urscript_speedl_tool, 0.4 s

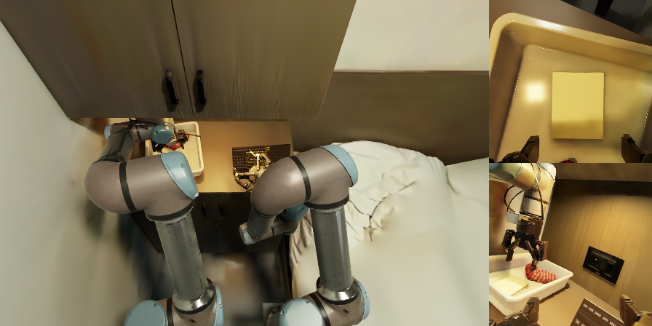R 7 921 651, -62 16 77, 72 -28 64, 88. L -302 1020 770, 0 100 0, -91 0 -42, 88. Camera 1088, 1 82 57, 100 -2 0

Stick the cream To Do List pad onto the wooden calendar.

speedl(in_tool([0.002, 0.001, 0.000, 0.00, 0.00, 0.00]), a=5) # right
rq_move(0) # right
speedl(in_tool([0.001, 0.002, 0.088, 0.00, 0.00, 0.04]), a=5) # left
rq_move(0) # left
